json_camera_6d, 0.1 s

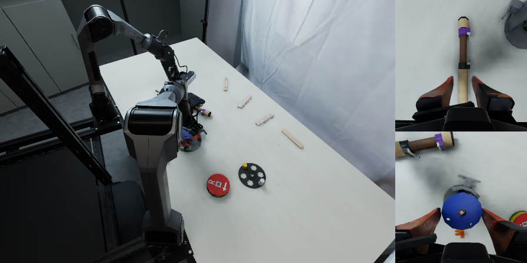R -41 -9 771, 10 53 84, 73 54 -42, 86. L -72 -164 934, 28 71 65, -52 68 -52, 38. Camera 688, 1 -61 -79
{"right": {"position": [-0.041, -0.009, 0.771], "rotation": [0.676, -0.659, 0.330, 0.730, 0.537, -0.422], "gripper": 0.086}, "left": {"position": [-0.072, -0.164, 0.934], "rotation": [0.809, 0.189, -0.557, -0.516, 0.683, -0.517], "gripper": 0.038}}

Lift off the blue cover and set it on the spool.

{"right": {"position": [-0.041, -0.015, 0.766], "rotation": [0.677, -0.659, 0.327, 0.729, 0.545, -0.414], "gripper": 0.045}, "left": {"position": [-0.072, -0.164, 0.934], "rotation": [0.809, 0.191, -0.557, -0.517, 0.683, -0.516], "gripper": 0.039}}
